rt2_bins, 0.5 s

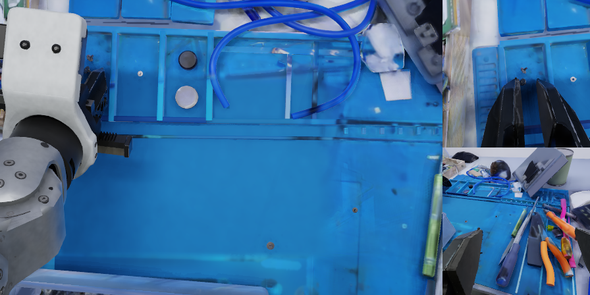R 168 -209 134, 92 27 -28, 26 -96 -4, 80. L 414 125 14, 59 -5 -81, -9 -100 0, 13. Camera 352 4 497, 1 2 -100, 3 -100 -2

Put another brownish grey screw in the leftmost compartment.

0 128 128 128 128 128 128 0 108 107 150 130 144 123 215
